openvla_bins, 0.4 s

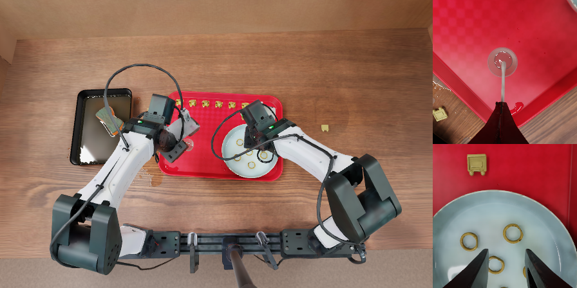R 129 -17 912, -1 0 100, 99 11 1, 34. L -120 6 866, 17 13 98, 70 68 -21, 1. Camera 928, -1 -31 -95

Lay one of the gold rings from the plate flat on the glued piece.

129 128 134 129 132 136 94 129 129 134 124 127 128 0
